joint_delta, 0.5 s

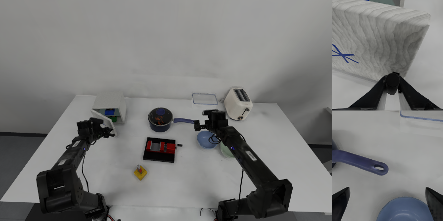R joints 11 82 71 -28 1 0, 426 -225 184, 74 13 -66, 18 -98 0, 87. L joints 20 82 52 -11 24 20, 399 358 111, 75 -16 -64, -20 -98 0, 13. Camera -80 8 824, 68 -1 -73, 3 -100 3

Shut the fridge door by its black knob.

R500500500500500500501 L389572542596360368487
